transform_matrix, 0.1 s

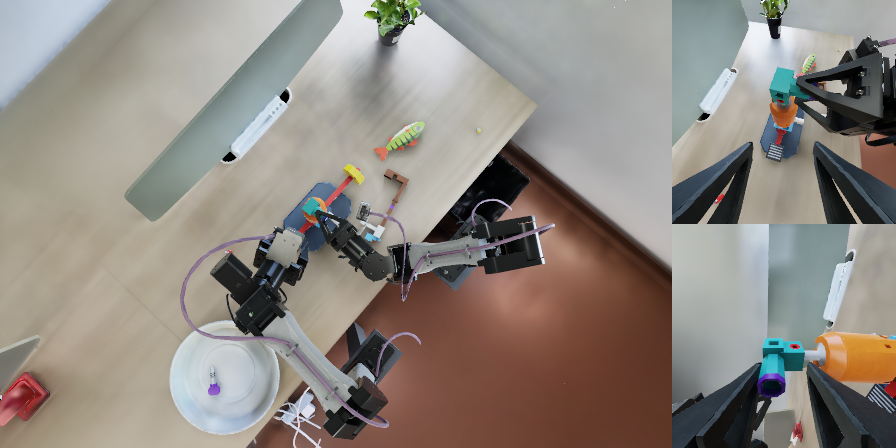R 341 -12 235, 100 -5 -4, -5 -11 -99, 45. L 349 75 257, 19 -74 -64, -97 -26 1, 59. Camera 240 50 1176, 7 -7 -100, -75 -66 0
right matrix: -0.043 -0.045 0.998 0.341 -0.993 -0.105 -0.047 -0.012 0.107 -0.993 -0.040 0.235; gripper: 0.045
left matrix: 0.170 -0.967 0.191 0.349 -0.621 -0.255 -0.741 0.075 0.765 0.008 -0.643 0.257; gripper: 0.059

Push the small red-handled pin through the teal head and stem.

right matrix: -0.044 -0.029 0.999 0.341 -0.995 -0.091 -0.047 -0.012 0.092 -0.995 -0.025 0.241; gripper: 0.046
left matrix: 0.170 -0.967 0.190 0.350 -0.620 -0.255 -0.742 0.075 0.766 0.009 -0.643 0.257; gripper: 0.060
